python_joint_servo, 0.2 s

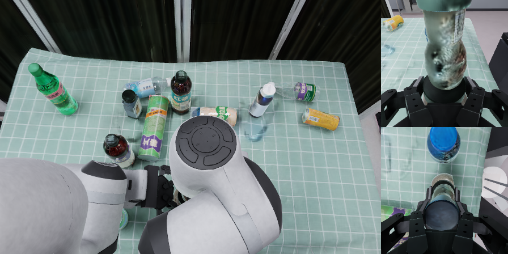R joints 24 -20 13 -152 6 133 74, 320 -11 220, 0 -1 -100, -100 -6 0, 41. L joints -27 10 11 -157 -99 121 120, 319 -7 92, 2 -87 -49, -100 -2 0, 61. Camera 218 15 844, 37 -2 -93, 4 -100 4
right.servo_j([0.417, -0.342, 0.230, -2.653, 0.096, 2.316, 1.296])
right.gripper.move(0.041)
left.servo_j([-0.466, 0.179, 0.199, -2.741, -1.728, 2.103, 2.092])
left.gripper.move(0.061)

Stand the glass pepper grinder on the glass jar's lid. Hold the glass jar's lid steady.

right.servo_j([0.418, -0.322, 0.232, -2.663, 0.101, 2.349, 1.298])
right.gripper.move(0.001)
left.servo_j([-0.468, 0.189, 0.198, -2.738, -1.735, 2.105, 2.098])
left.gripper.move(0.022)
